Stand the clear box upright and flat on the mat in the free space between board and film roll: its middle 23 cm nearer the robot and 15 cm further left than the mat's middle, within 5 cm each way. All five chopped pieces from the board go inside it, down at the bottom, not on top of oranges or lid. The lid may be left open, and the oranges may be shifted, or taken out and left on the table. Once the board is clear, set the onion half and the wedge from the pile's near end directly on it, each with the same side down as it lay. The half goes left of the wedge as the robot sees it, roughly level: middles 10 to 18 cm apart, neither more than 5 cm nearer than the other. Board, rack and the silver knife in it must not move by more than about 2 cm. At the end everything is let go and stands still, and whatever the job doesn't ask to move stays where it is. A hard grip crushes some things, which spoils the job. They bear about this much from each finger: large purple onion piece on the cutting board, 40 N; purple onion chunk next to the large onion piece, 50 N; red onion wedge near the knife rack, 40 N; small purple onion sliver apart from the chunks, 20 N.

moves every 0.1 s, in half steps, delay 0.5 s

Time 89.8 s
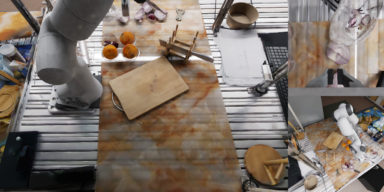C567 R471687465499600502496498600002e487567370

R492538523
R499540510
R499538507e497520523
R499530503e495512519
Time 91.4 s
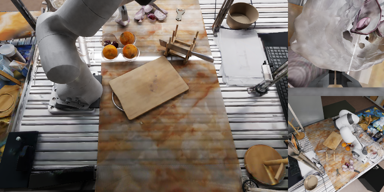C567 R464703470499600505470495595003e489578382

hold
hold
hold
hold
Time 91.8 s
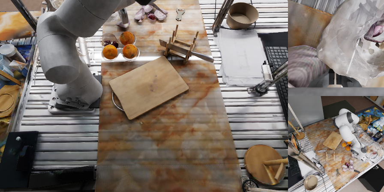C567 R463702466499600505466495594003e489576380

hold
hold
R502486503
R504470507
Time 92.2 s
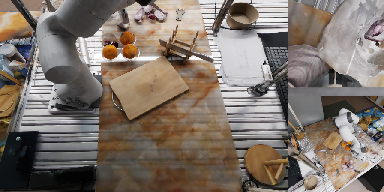C567 R463702466499600505466495594003e489576379

R506444503
R505428497
R503434485497518502540
R504448479497538504540
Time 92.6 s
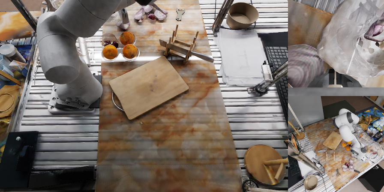C567 R464702466499600505466495594003e489575379

R506476467497570506540
R508490457498594508540
R505500451497600506529e459456493
R502500455497600506513e453456499
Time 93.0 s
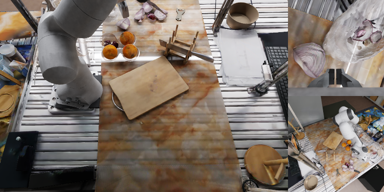C567 R465690467499600505471495596016e487569374

R499502457494600506500
R495506459494600506500
R493510456494600506500
R489510456496600505500
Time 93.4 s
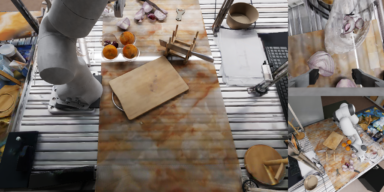C567 R467687459497600504533497594078e482561370

R486510455494598506500
R485512458493598504500
R489510467495574503500
R490506478497552502500
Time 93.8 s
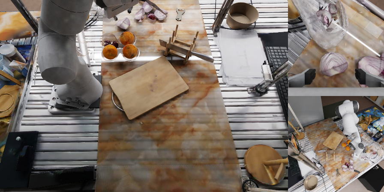C567 R467688451495600503589504545078e474555370

R494502490498526501500
R500500496500506500500
hold
hold
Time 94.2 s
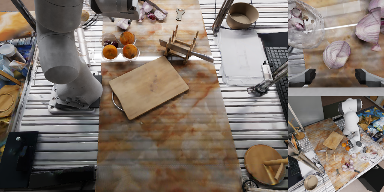C567 R464691443493600502598507479078e469551371

hold
hold
hold
hold
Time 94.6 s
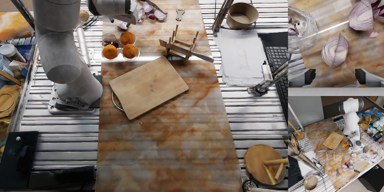C567 R464691442493600503594508468078e467550372

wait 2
R498518501499502498500
R495538503497502495500
R491554508496502493500
R490556510497502495500
R501542511
R505532509
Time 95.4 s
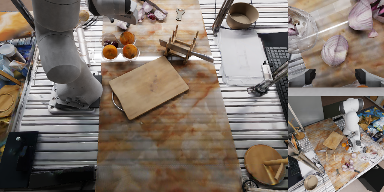C567 R464692441493600503594507468078e467551374

R508516514
R505506518
R502502512
R500502504
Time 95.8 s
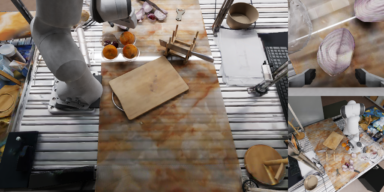C567 R462702442496600500594504466078e468556381

R497504499500500500487
R498502501500500500487
hold
hold
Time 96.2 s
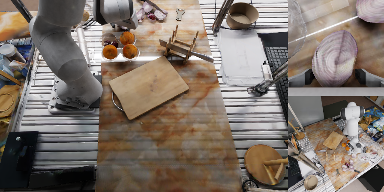C567 R463703445497600501594503466078e469558384

hold
R500486500499500498506
R500468500
R502446499
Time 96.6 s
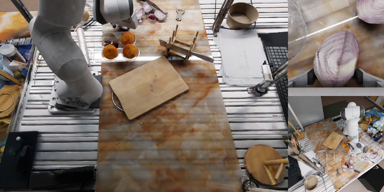C567 R463703445497600501594503466070e469558384

R502436495
R505438484
R507442475
R509456472
R508468477
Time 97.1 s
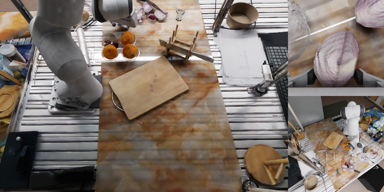C567 R463698445498600501594502466070e467555380

R502484487
R500494496
hold
hold
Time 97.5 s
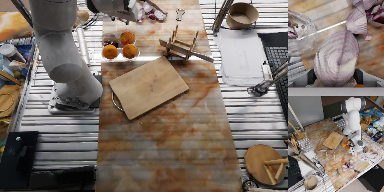C567 R465687442498600501594502466070e462548372

hold
hold
R510488485501504502500
R518478471501508502500
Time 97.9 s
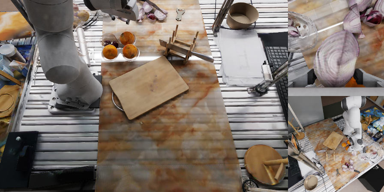C567 R465685440498600501594503466070e458544368

R535458444500514500500
R539450430499520498500
R550452410499524498500
R556460400500528500500
R567474387501534502500e378492500
R581484367502538499500e424496492
R579496371502532499500
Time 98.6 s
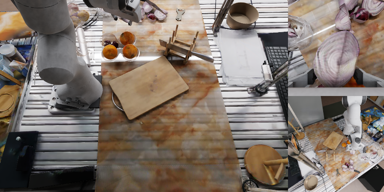C567 R472678431497600501590503456070e448541363

R564504393501530502500
R569512397502530499500
R568522396500530500500
R558550408500526500500
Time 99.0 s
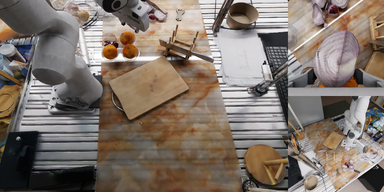C567 R485673409498600501577502437070e428537361

R556568416500524500500
R543572437502518499500
R533566449500516500500e629538423
R523568464499510498500e612542454
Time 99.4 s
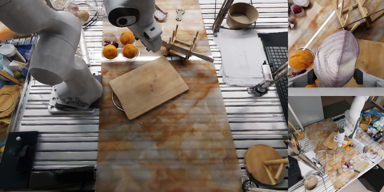C567 R498675387498600502560503420070e433537357

R512572480e605548482
R503558494e577540507
R504538500
R505516502
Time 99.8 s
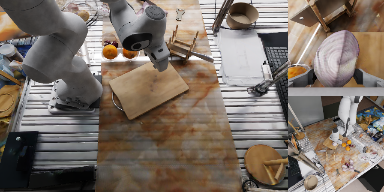C567 R507686374498600503549503413069e456540348

R502514499
R500508500
hold
hold
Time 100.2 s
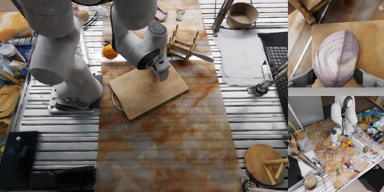C567 R508698371498600503548503412069e472547345

hold
R502500499500502500514
R502502499500502500509
R500502500500500500508
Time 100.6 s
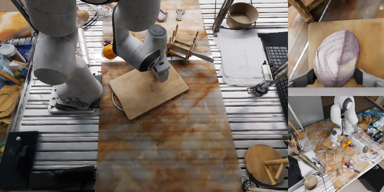C567 R508700371498600502548503412069e474549346

hold
hold
hold
R495478496
R490458494
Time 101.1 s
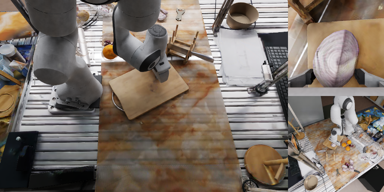C567 R508700371498600502547503412075e474549346

R484440493
R480438497
R479438528500490500496
R478436547499484498500
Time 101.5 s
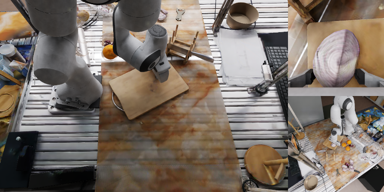C567 R508699371498600503547503412075e471547346

R474430588498474497500e352474613
R466420620496466497500e331484615
R458432654497456495500e361494592
R453448678497454495500e412502556
